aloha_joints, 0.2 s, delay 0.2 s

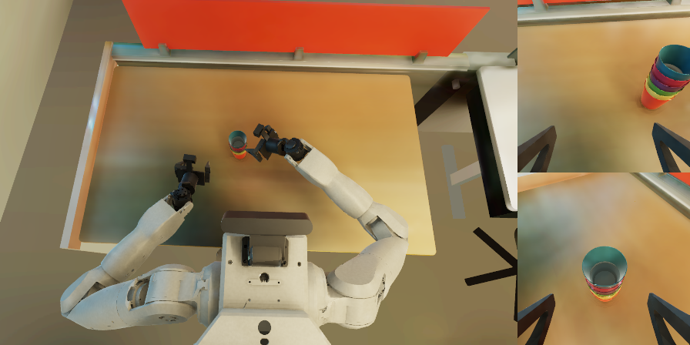R joints -30 -38 50 109 -40 -42 14, 553 29 256, 40 73 -56, 87 -49 -2, 89. L joints -20 55 -13 -131 61 26 -38, 466 256 233, 84 -10 -53, -12 -99 -1, 89. Camera 54 18 1423, 30 -1 -95, 1 -100 1
[-0.354, 0.953, -0.219, -2.295, 1.063, 0.446, -0.661, 0.99, -0.528, -0.662, 0.875, 1.901, -0.693, -0.726, 0.246, 0.99]

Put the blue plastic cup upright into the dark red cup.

[-0.354, 0.953, -0.219, -2.295, 1.063, 0.446, -0.661, 1.00, -0.543, -0.663, 0.869, 1.904, -0.696, -0.712, 0.257, 1.00]
